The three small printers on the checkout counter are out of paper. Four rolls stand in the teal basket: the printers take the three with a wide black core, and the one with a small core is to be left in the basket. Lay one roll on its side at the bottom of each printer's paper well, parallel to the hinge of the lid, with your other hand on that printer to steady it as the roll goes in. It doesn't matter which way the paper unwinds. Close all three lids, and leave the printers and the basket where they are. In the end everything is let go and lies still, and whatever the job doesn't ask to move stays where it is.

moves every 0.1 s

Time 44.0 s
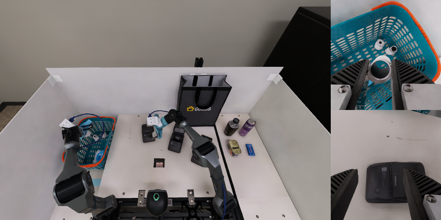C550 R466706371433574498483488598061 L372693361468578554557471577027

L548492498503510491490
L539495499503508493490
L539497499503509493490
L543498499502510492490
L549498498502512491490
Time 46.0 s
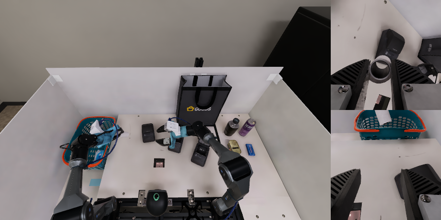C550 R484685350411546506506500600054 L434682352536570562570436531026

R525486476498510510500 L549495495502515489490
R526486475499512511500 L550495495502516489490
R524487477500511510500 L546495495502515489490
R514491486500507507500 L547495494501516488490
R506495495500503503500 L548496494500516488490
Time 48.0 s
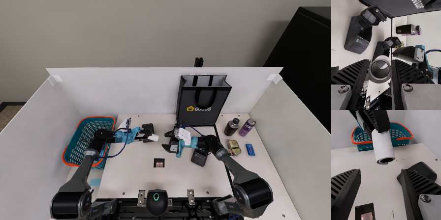C550 R494680341408535520522502598054 L476676345582546533549413498026

L510498500500503496490
L507499500500502497490
L506499500
L506500500
L506500500
L506500500
L506500500
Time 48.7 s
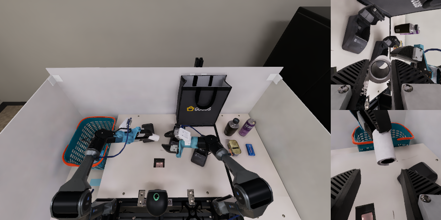C550 R494680341408534519521502598054 L477676345583545532548413497026

L506500500
L505500500
L503500499
hold
hold
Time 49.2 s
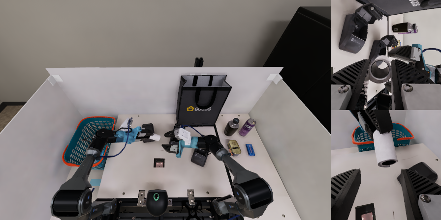C550 R494680341408534519521502598054 L478675345584544531547412497026

hold
R489500505503495500500
R480500508505492500500
R479500509505491500500
R480499507505492501500
R482498505505493501500
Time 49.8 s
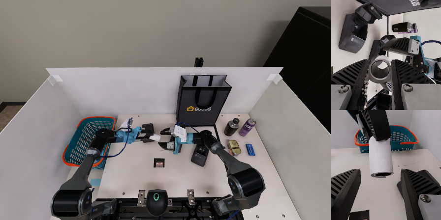C550 R487680344407533513513498599054 L478675345584544531547412497026

R484498504505494500500
R487498504504495500500
R491498503503497500500
R492498501502498500500
R492498500
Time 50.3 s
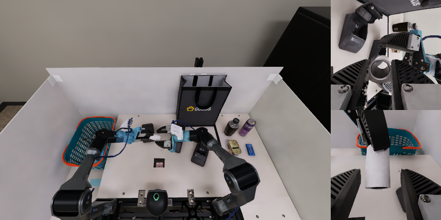C550 R483679346406533509508495600054 L478675345584544531547412497026

R491497500
R491497501
R494498502
R497500504
R499501505
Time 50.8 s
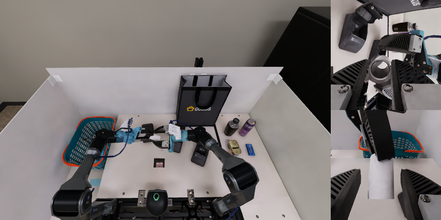C550 R480677345405532507506494600054 L478676345584544531547412497026

R500502505
R500502504
R500502504501501499460
R500502504501501499460
R500502504501501499461
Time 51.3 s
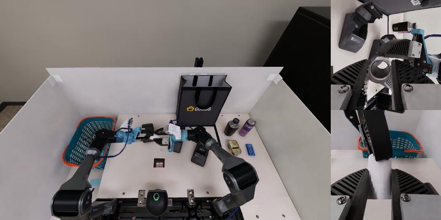C550 R480677345406532508506494600027 L479676345585544531547412497026

R500502503501501499475
R500502503501501499475
R500502503501501499475
R500502503
R500502503
R500502503
R500501503
R500501502
R500501502
R500501502
R500501502
R500502502
R500501502
R500501502
R500501502
R500501501
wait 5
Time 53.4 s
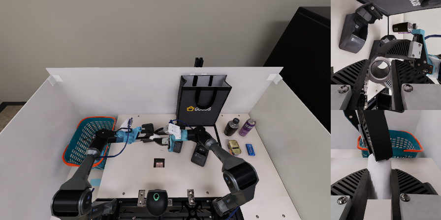C550 R480677345406532508507494600026 L478676345584544531547412497026

L500500500499500500527
L500500500499500500527
L500500500500500500522
R500499498 L500500501501500500505
R500498497
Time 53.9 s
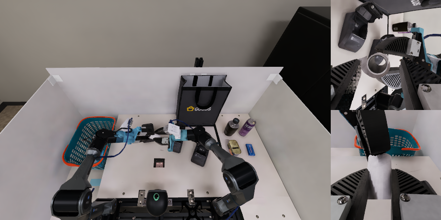C550 R480678347406534510508493599026 L479675345585544531546411498051

R500498497
R500498497
R513504502500502497490
R526511507501506492490
R528513508501507491490
R534514512502510489490 L507511503501502506500
R537516513502511488490 L514522506502504511500
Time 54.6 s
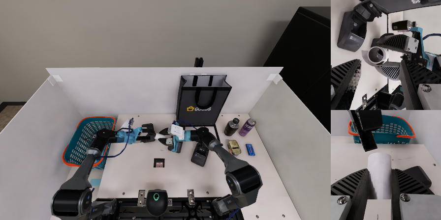C550 R489683349412544517513489599026 L481677344585545528548412496051

R534514512502510490490 L514525508503504512500
R535515513502511489490 L513529512504504514500
R537515514502511489490 L514530513506504515500
R535514513502511489490 L513526512506504514500
R536516514502511489490 L512526512507504514500
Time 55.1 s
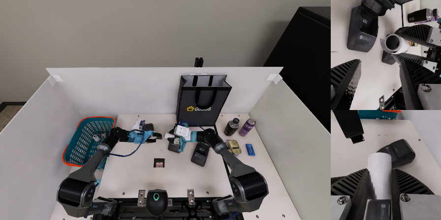C550 R502690353423556529524483596026 L488688346578557524561422488051

R537517514502511488490 L513527512508505514500
R535516514501511489490 L512525512508505513500
R530521516500509489490 L514529513508506514460
R526526518499508489490 L517532515509506515460
R519522515499506492490 L513525513508505512462
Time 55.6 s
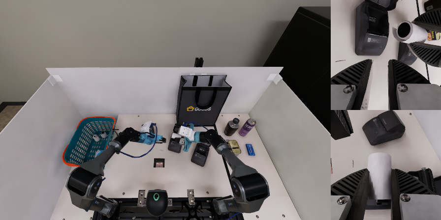C550 R514698358436568536529478593026 L496700347570568521571435475012

R511524515497504493490 L511524512507504510480
R505524515497502494490 L510521512506504508500
R502523516497502494490 L510520512506503508500
R501515512498502496490 L506513510505502506500
R500506507 L505511509504502505500
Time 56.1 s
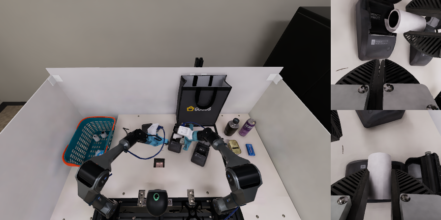C550 R516708362442574534530481594026 L501709349565573520575443467000

R500500504 L504510509504501504500
R500498503 L505510509504501504500
R501497503 L504508509503501504500
R501498503 L503507509503501503500
R501498503 L502506509503500503500
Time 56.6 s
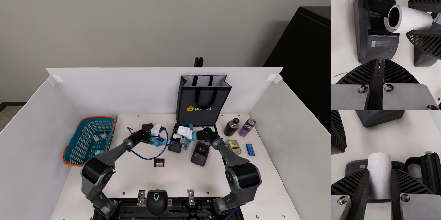C550 R516708363442575534530481594026 L503713349563575519576445465000

R501498503 L502506508503500503500
R501498503 L502506508503501503500
R501498502 L501503508503500502500
R501498502 L499501508503499501500
R500499502 L499499507503499501500
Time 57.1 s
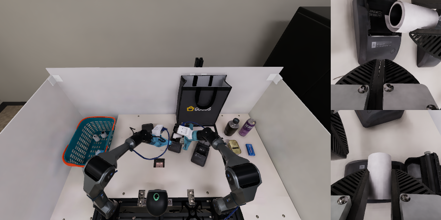C550 R516708363442574534530481593026 L504715350562576519576447463000

R500499502 L498499507503499501500
R501499501 L498499506
L498499506
L498499506
L499499506
L499499505
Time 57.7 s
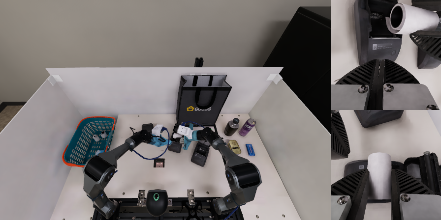C550 R516708363443574534530480593026 L504715351562576520577447463000

L499499503
L499500502
L499500502
L499500502
L499500502
L499499502
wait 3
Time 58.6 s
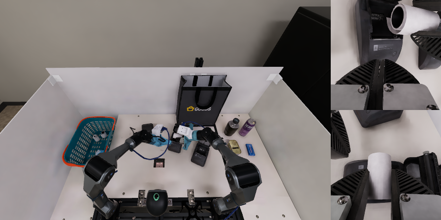C550 R516708363443574534531480593026 L504715351561576521577448463000

R501503502500499498490 L508506503
R501507504499499495490 L515513505
R502511506498498493490 L519518505
R502513507497498492490 L518519505
R502514507497498492490 L512515503
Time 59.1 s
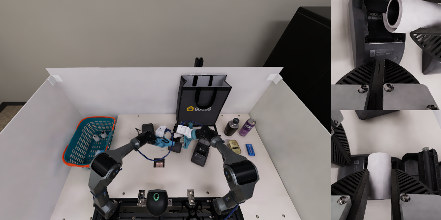C550 R517710366448579533528479594026 L509722352560577521578449462000

R501515505497498492490 L505513502
R501515503496497492490 L499512500
R501515503496497492490 L495514497
R500515503497498495490 L495511497
R499516502498498497490 L496508497
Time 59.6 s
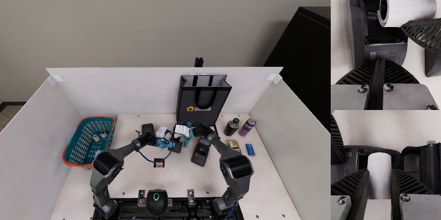C550 R518716368455584529524480595026 L510724353562575522576449461000

R498512500 L496508497
R496510502 L496508498
R495509503 L496508498
R496507503 L496508497
R495505503 L496508497
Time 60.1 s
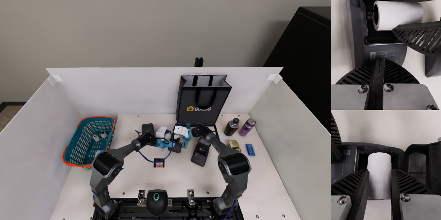C550 R518719368456585528523481595026 L510724353562575522576449461000

R493504503 L496508497
R492504504501500504490 L496508497
R492503504501500508490 L496508497
R494503503502501512490 L496508497
R497505501502501514490 L497508497
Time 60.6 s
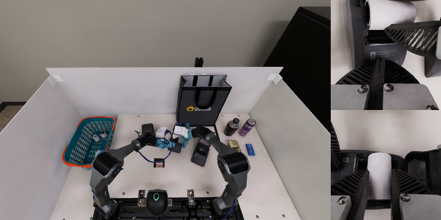C550 R515720369449581530524480595026 L510724352562575523576448461000

R500505500502501512490 L497507497
R501503500502501511490 L497507498
R500502500501500507490 L497507497
R500502500500500504490 L497507497
R500502500 L497507497
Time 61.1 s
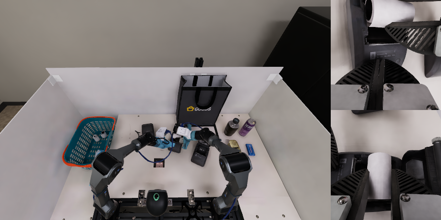C550 R516720370442574534527478594026 L510724352562575523576448461000

R500504499 L497507498
R500504499 L497507497
R500504499 L497507497
R500504499 L497507498
R500504499 L497507498
R500504499 L497507498
R500503498 L497507498
R500502498 L497507498
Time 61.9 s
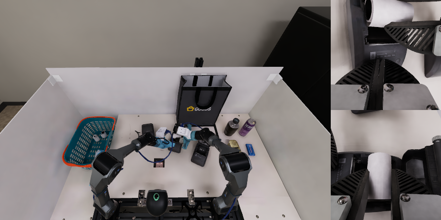C550 R516720370442574533527479594026 L510724352562575523576448461000

R500502498 L497507498
R500502499 L497507498
R500502498 L497507498
R500502498 L497506498
R500502498 L497506498
R500502499 L497506498
R500502499 L497506498
R500502499 L497506498
R500502499 L497507498
R500502499 L497506498
R500502498 L497506498
R499501498 L497506498
R499501498 L497506498
L497506498
R499500498500500500514 L497506498
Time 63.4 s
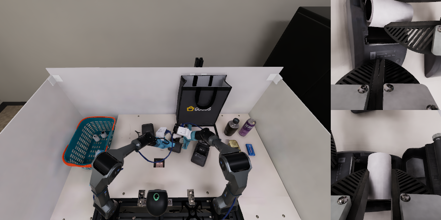C550 R516720370442574533528480594027 L510724352562575523576448461000

R499500498500500500507 L497506498
R499500498500500500505 L497506498
L497506498
L497506498
L497506498
L498506498
L497506498
L497506498
L498506498
L497506498
L497506498
L497506498
L497506498
R504486497 L490488493502501500500
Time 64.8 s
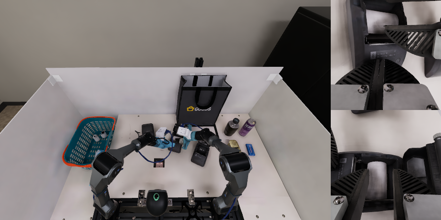C550 R516720369441574534528480594031 L509724352562575522576448462000

R507471493 L483471488506502500500
R504455493502499500500 L473459486510502499500
R501445496504499500500 L472444490515502498500
R500452505505499500500 L467451496514500498500
R501463512504499500500 L464464499511498500500
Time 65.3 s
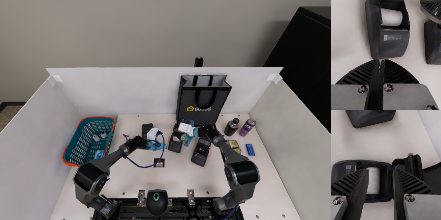C550 R518704369442573537528475593032 L495715348561574530578453459000

R501473515503499500500 L462474500509498501500
R501482511 L474479500507499500500
R503493517500500500530 L474480500507498501500
R505501524499499500530 L470480500507497501500
R506504531499499500517 L463480500508496501500
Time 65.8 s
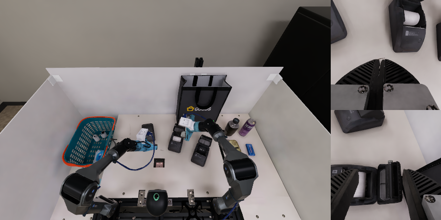C550 R519700376442572539528473592060 L480713347556574537582457462000

R505502524 L474481502507497501500
R503508514 L474481502507497501500
R502515508 L470480502508495502500
R501521507 L462480501508494503500
R501516505 L473482502508496502500
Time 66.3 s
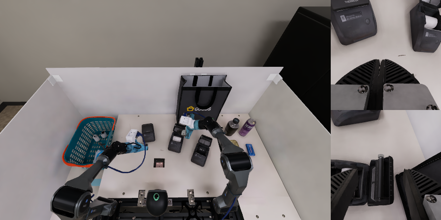C550 R520706381442573537526474593061 L466711347549574546587462468000

R501516505 L472482502508496502500
R501516504 L468482502508495503500
R500520503 L462480502508493503500
R501515503 L473481502507495502500
R500509501 L472482502507495503500
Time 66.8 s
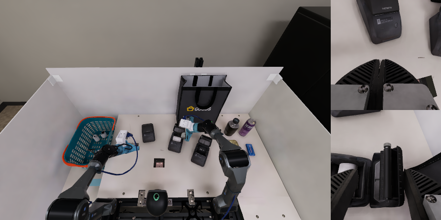C550 R520713381442573537526474593061 L451710348541573554591467476000

R499503499 L468483501507494504500
R498501498 L461482501508492505500
R498499498 L472483502507495504500
R496494493 L472483502507495505500
R495490487499500501500 L468483502506494506500
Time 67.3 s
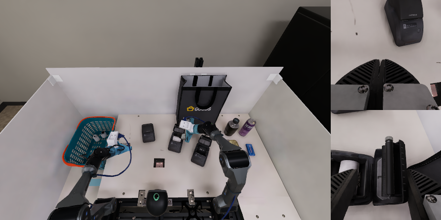C550 R520714379443573537527474593061 L437709348531573561595472485000

R494487483 L461482502507492506500
R494489487 L471483502506495505500
R494491485499500501500 L471483504505495505540
R494492481498500501500 L467483506504495505540
R493491477497499501500 L460482508505493506540
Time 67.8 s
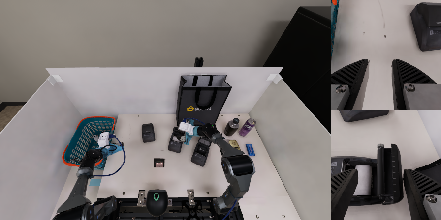C550 R518711373442573537528476593061 L422708348519573565597478496036

R494493482 L470482509505496506523
R493498482497499501500 L471484513504497506510
R492501479496499501500 L466485518503497506500
R491503476495499501500 L459485521502496507500
R493502482496500501500 L469484517503498506500
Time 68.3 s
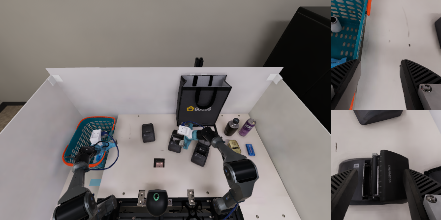C550 R516711365441574533528481594061 L409708352510575566599483504052

R494504485497500502500 L471485519503499506500
R494507485496500502500 L468485524503500506500
R493510484495500502500 L463485528503500506500
R493505489497500502500 L472485522503501506500
R494505493498500502500 L473485522503501506500
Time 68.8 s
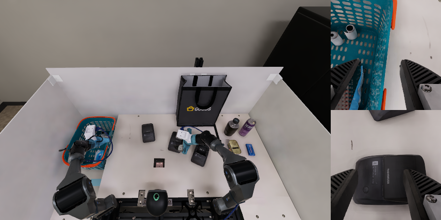C550 R514716358440575528528488595061 L397709360505576565599488506052

R495506496498500502500 L470486525503502506500
R496508496498500502500 L463486528503502507500
R496506498 L473485522503502506500
R497505499 L474486523503502506500
R497505500 L471488525503502506500
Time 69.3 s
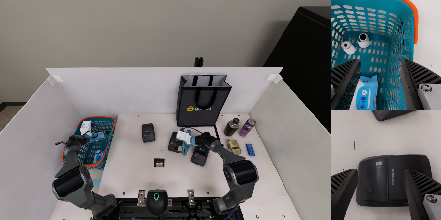C550 R513717357439575527529488595061 L385711368502577564600493506052

R498505500 L465489529503503507500
R498505500 L474487522503502506500
R499498498 L477493523502503506500
R500491496 L478500525501504505500
R500486495 L475505528501504505500
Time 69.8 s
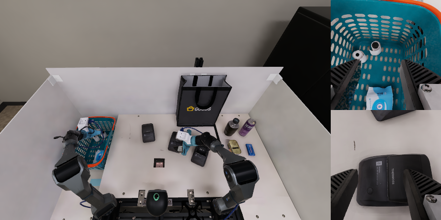C550 R514716357440575528530489595061 L374716377500578563600497504052

R501476495 L478511527500504504500
R500469494 L483515526500505503500
R500466494 L487516524499505502500
R499475496 L490518523499505502500
R499486498 L493518523499504501500
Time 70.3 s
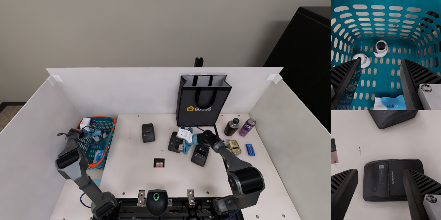C550 R514708355440575527530489595061 L368731383503582557600497500052

R498493499 L495516522500504501500
R498494500 L497505518501503502500
R498494500 L498500518502504502500
R498494500 L498497520503504503500
R498494500 L498496520503504503500
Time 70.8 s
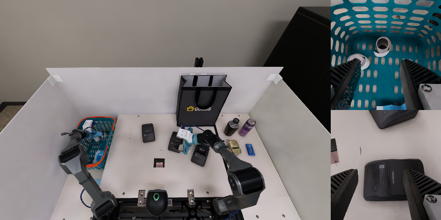C550 R514708354440575527530490595061 L367742386505584554600495498052

R498494500 L500495518503503502500
R498494500 L500492517503503502500
R498495500 L500490516503503503500
R499496501 L500489516504503503500
R500498500 L500489516504503503500
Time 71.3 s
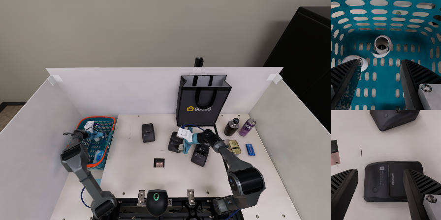C550 R514706354439575526528489595061 L367747388507585552600494496052

L499488516504503503500
L499487517504502502500
L499483516504502502500
L500481515504502503500
L501480514504502503500
